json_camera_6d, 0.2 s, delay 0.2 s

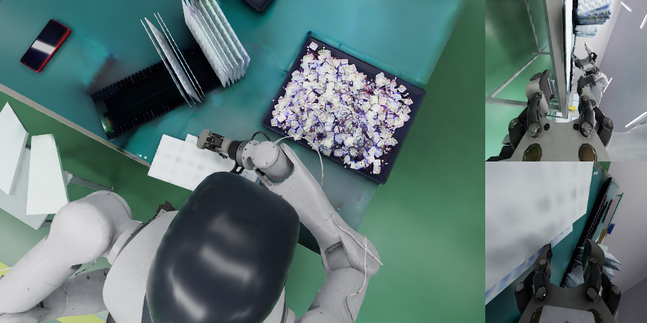R -106 -55 1184, -75 -21 63, -54 -36 -76, 60. L -218 134 1179, 46 -85 27, 6 -27 -96, 47. Camera 1195, 0 -17 -99
{"right": {"position": [-0.106, -0.055, 1.184], "rotation": [-0.383, 0.910, -0.157, -0.541, -0.359, -0.761], "gripper": 0.060}, "left": {"position": [-0.218, 0.134, 1.179], "rotation": [-0.889, -0.452, 0.075, 0.057, -0.273, -0.960], "gripper": 0.047}}

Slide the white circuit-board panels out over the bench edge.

{"right": {"position": [-0.111, -0.040, 1.181], "rotation": [-0.383, 0.910, -0.157, -0.539, -0.358, -0.762], "gripper": 0.060}, "left": {"position": [-0.217, 0.134, 1.179], "rotation": [-0.888, -0.453, 0.076, 0.057, -0.274, -0.960], "gripper": 0.046}}
